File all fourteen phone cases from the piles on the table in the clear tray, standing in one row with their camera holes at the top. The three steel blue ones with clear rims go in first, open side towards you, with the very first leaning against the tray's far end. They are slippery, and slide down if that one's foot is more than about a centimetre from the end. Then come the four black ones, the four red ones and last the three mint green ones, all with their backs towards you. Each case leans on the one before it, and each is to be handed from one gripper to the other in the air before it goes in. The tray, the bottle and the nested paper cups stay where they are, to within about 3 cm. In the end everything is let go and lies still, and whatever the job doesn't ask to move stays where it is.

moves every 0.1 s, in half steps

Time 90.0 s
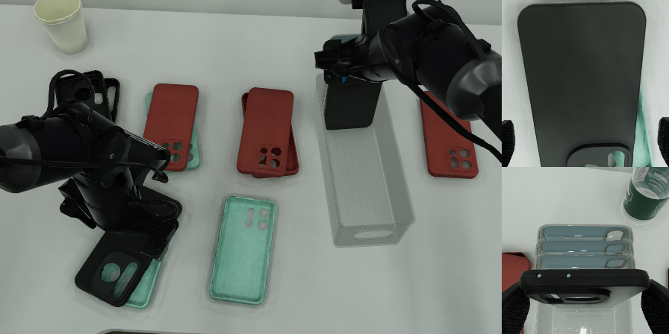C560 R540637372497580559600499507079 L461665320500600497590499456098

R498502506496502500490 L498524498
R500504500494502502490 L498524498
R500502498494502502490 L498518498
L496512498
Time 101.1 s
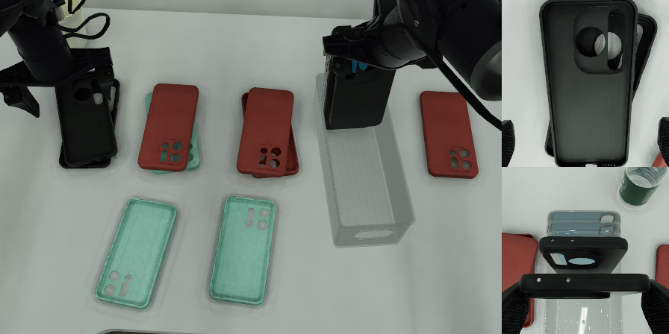C560 R541628366496586551600500507079 L436657369501600506596498528098

R499548508 L511540491492500501500
R501542508 L511536493
R501538508496502502490 L511534493
R501534508 L510530495
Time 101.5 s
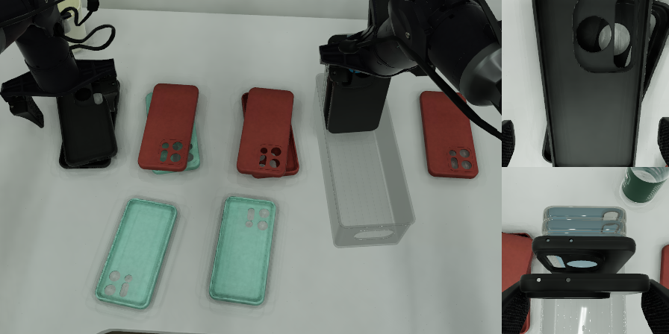C560 R541633367497586551600499507079 L437661368500600503596499528098

R501532508 L510528499
R497526510 L510526499
R499520510496502502490 L510524499
R499516510 L510524497
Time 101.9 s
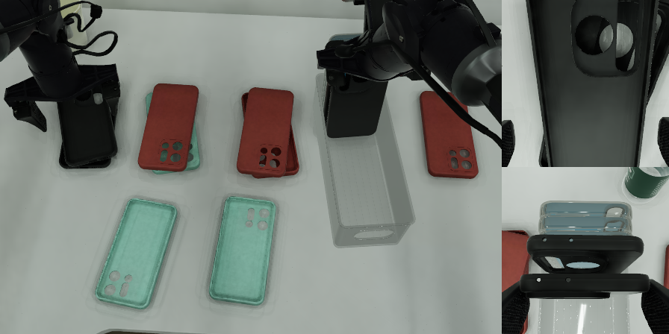C560 R540635367497587549600499507079 L437663368500600503596499528098

R499514510 L508526499
R501514508494502502490 L508526499
R500514506494502500490 L510524499
R502514504494502500490 L508518497
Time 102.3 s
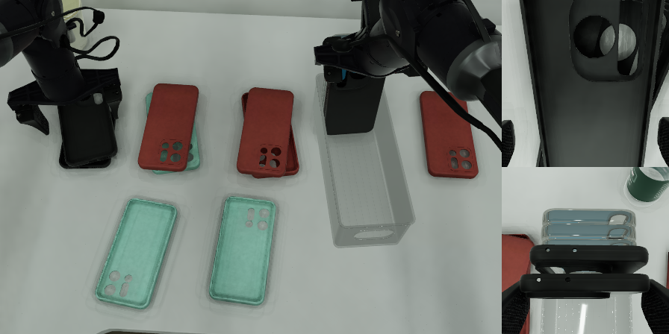C560 R540635369497587549600500507079 L437666368500600503596499528098

R504512502 L508514497
R504512500 L508512497
R504512500 L508512497
R504512500 L508512497
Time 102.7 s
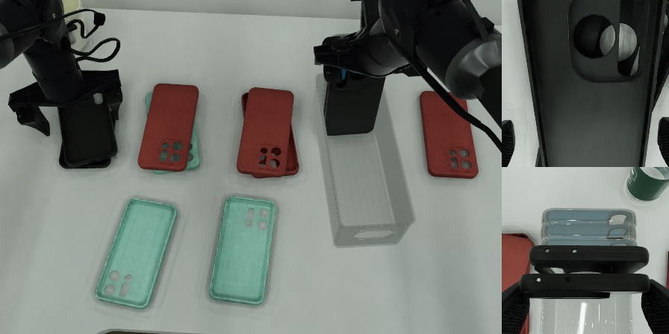C560 R540636369497588548600500507079 L437667368500600503596499528098

R504512500 L508508497
R504508500 L506504498
R502504500
hold
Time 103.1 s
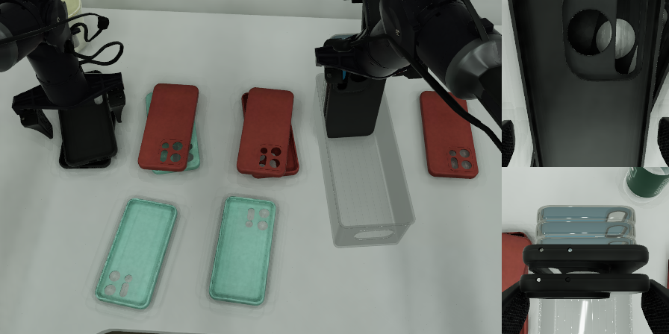C560 R540637369497588547600500506079 L438668368500600503596499528098

hold
hold
R500500500500500500522 L500500500500500498469
R500500500500500500522 L500500500500500498469
R500500500500500500514 L500500500500500500482
